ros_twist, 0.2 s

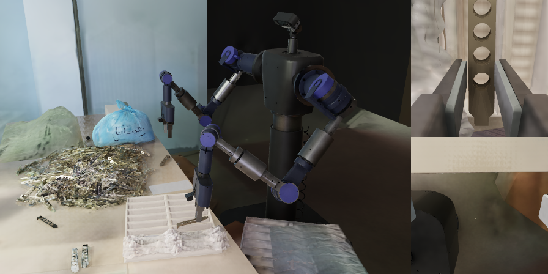R 425 -473 97, 3 1 -100, -1 -100 -1, 89. L 544 402 73, 11 -3 -99, -18 -98 1, 19. Camera 979 1676 879, -32 -88 -34, -94 34 0

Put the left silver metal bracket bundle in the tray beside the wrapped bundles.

right_twist: {linear: {x: 0.000, y: 0.000, z: 0.000}, angular: {x: 0.00, y: 0.00, z: 0.00}}
right_gripper: {position: 0.089}
left_twist: {linear: {x: 0.005, y: 0.004, z: -0.048}, angular: {x: 0.00, y: 0.00, z: 0.00}}
left_gripper: {position: 0.000}
